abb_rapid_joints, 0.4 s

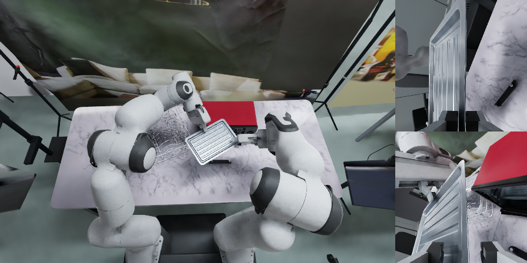R joints 20 -11 -47 -149 60 106 -31, 395 -237 272, 21 89 -40, 36 -45 -82, 34. L joints -1 25 -22 -100 -31 87 -90, 449 -90 289, -70 -39 -60, 52 29 -80, 7. Camera -113 -40 1241, 50 -2 -87, -4 -100 0
T_ROB_R: MoveAbsJ [20.1,-11.4,-46.9,-149.5,59.6,106.2,-31.5], vmax, fine, tool0;
T_ROB_R: g_MoveTo 34.3;
T_ROB_L: MoveAbsJ [-1.2,24.7,-22.4,-99.7,-31.4,86.9,-90.2], vmax, fine, tool0;
T_ROB_L: g_MoveTo 7.2;

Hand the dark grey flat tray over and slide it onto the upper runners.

T_ROB_R: MoveAbsJ [19.9,-11.2,-47.0,-149.6,60.4,106.4,-32.4], vmax, fine, tool0;
T_ROB_R: g_MoveTo 34.0;
T_ROB_L: g_MoveTo 0.0;
